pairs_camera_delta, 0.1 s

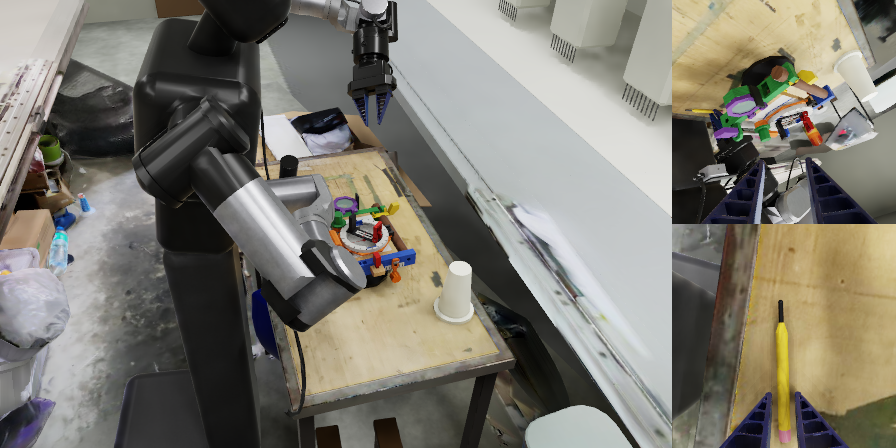R -111 102 1317, -16 51 85, 91 -26 32, 18. L 89 -246 1397, 4 99 -14, 90 -10 -43, 30. Camera 905, 0 -79 -62

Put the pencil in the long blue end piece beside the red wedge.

R: rotation rx=-0.1 ry=+0.0 rz=+0.0 grip=-3 | L: rotation rx=+0.0 ry=-0.1 rz=+0.0 grip=+1
